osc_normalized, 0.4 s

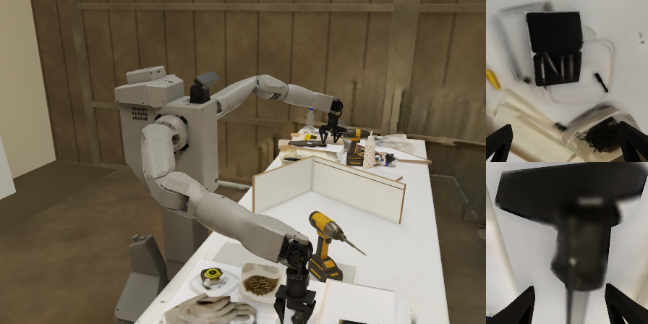R 664 -692 91, 0 -14 -99, 100 -2 0, 59. L 569 753 180, -9 -9 -99, -67 -73 13, 89. Base. Camera 830 -1654 920, -29 89 -34, 95 31 0

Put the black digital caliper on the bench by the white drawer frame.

[-0.018, 0.030, 0.043, -0.002, 0.009, -0.006, -0.01, 0.000, 0.000, 0.000, 0.000, 0.000, 0.000, -0.98, 0.000, 0.000, 0.000]
